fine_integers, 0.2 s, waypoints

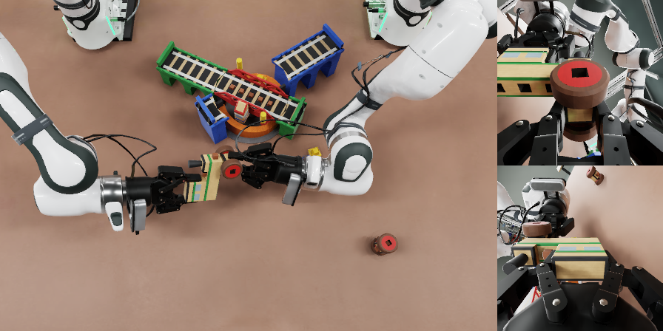R 609 -124 171, -16 93 -34, 55 -21 -81, 64. L 551 -32 209, -10 -98 17, -54 20 82, 32. Camera 859 22 1059, -33 -1 -94, 0 100 -1
60911,-12358,17071,-18118,-6597,-2404,6424,55125,-3195,20899,13225,-4844,4060,3189

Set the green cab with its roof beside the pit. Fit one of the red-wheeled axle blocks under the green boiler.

60700,-12158,17053,-18074,-6619,-2363,2406,55009,-3463,21169,13345,-4897,4000,11
